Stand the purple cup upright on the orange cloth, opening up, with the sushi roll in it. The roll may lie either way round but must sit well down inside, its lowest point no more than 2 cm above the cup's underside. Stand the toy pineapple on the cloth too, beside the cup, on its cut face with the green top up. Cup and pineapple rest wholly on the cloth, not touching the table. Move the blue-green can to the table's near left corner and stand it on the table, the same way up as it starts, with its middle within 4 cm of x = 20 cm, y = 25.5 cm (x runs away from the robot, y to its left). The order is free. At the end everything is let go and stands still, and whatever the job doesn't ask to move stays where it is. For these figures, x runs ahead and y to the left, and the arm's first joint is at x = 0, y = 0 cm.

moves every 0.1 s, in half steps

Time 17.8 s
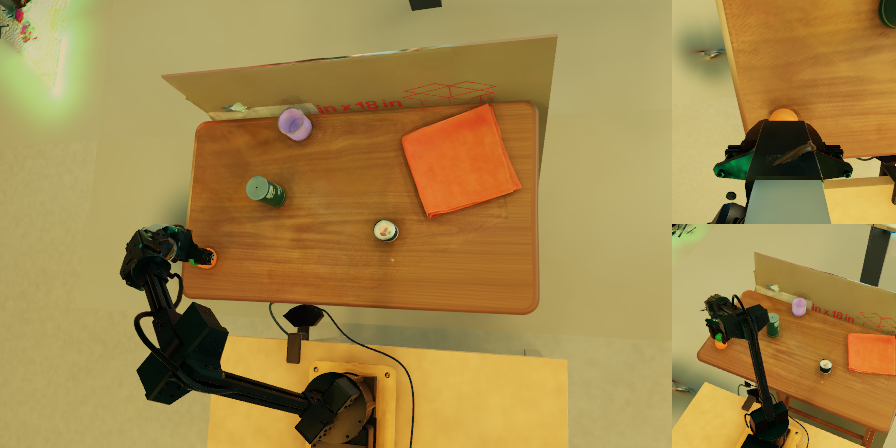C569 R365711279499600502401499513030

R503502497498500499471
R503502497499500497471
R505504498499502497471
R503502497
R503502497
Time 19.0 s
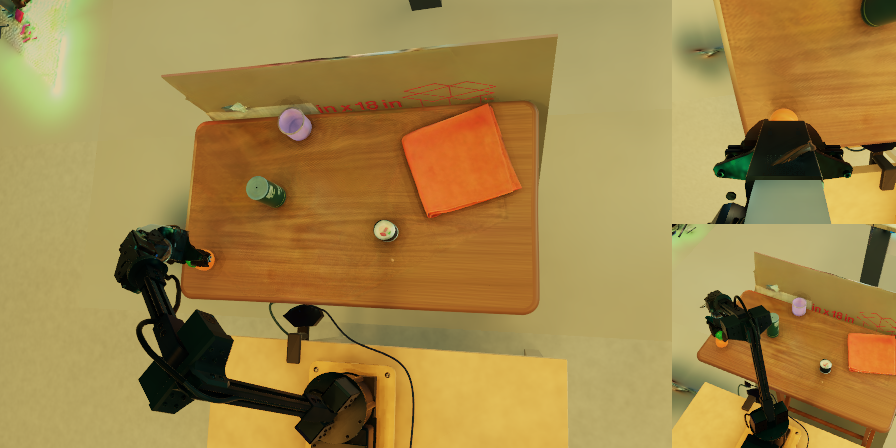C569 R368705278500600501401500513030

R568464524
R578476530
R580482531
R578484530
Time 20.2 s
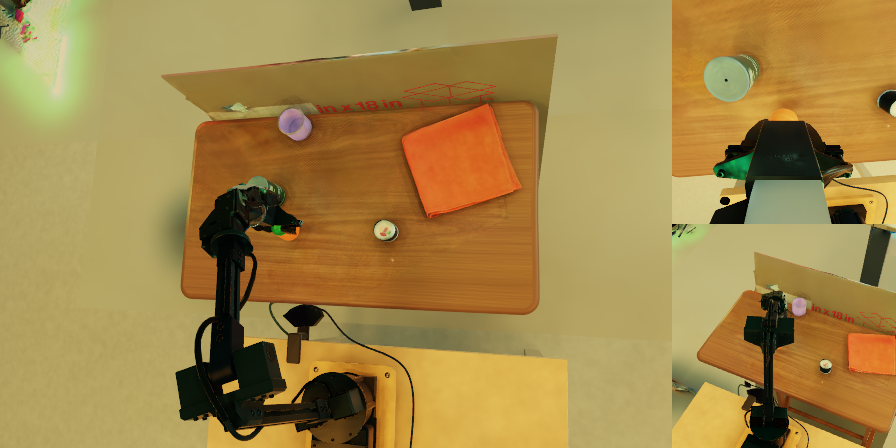C569 R410702290502600499401502511030

R579492528506506502490
R579492528503506503490
R581492529503506503490
R580492526504506502490
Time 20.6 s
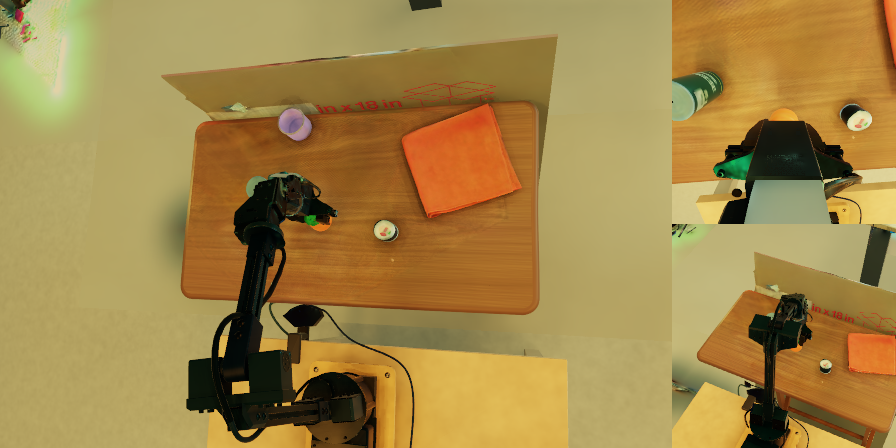C569 R424701294502600500401502511030

R579490528504506502490
R577494527501506503490
R582494527501506503490
R582496523501506503490
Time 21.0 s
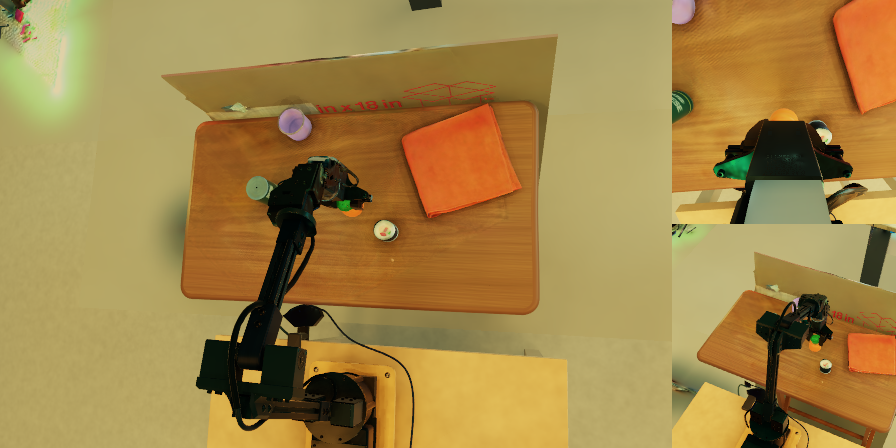C569 R438701299502600502401501511030

R581496524502506501490
R580494522
R582494523
R582496521
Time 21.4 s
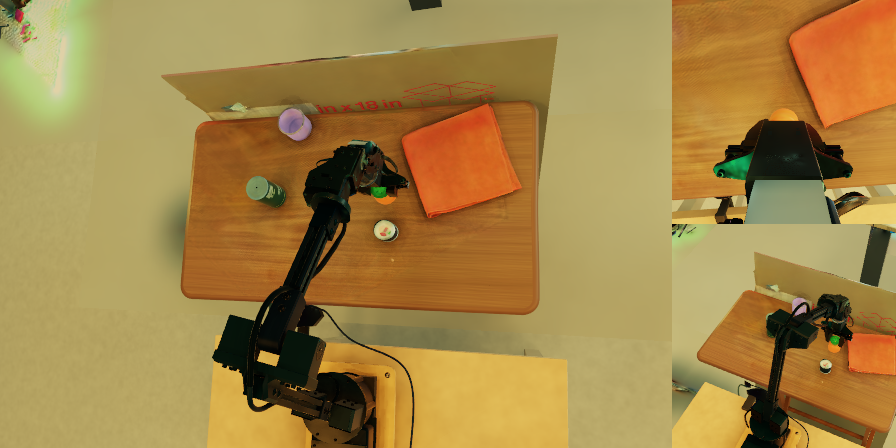C569 R452700303502600502401502511030

R582498521
R581498518501506503490
R554498511501506503490
R547502511
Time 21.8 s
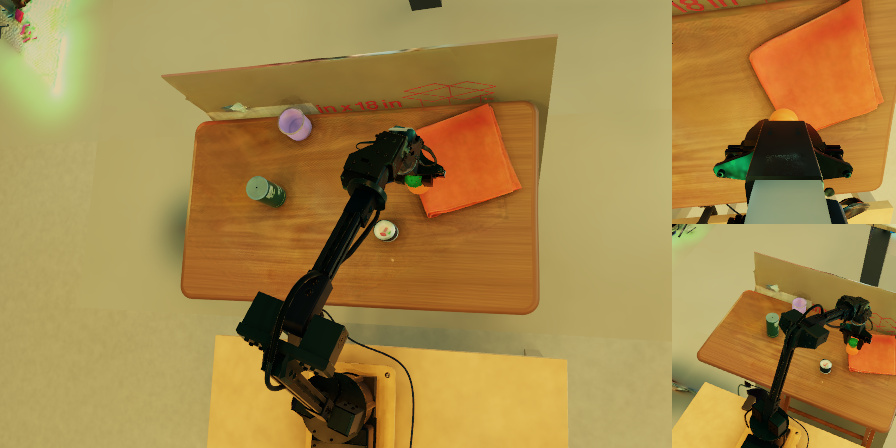C569 R463701306502600502401502513030

R547502513
R549502513
R536500506
R524508504
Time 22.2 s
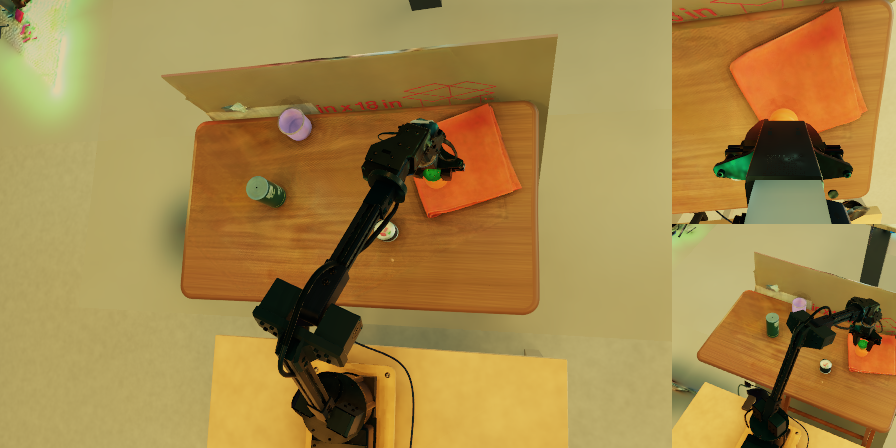C569 R470703308502600501401502513030

R518512503
R516514504
R516510504
R515508506
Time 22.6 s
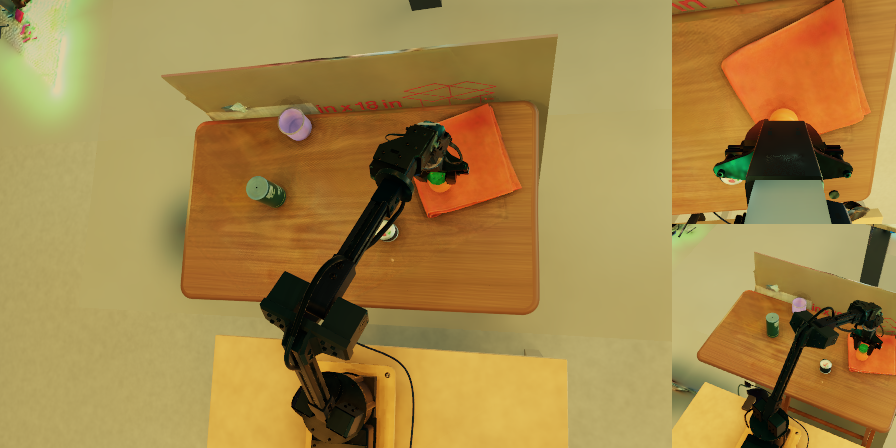C569 R471706308501600499401501513030

R517506507
R517506507
R512504507
R510502506
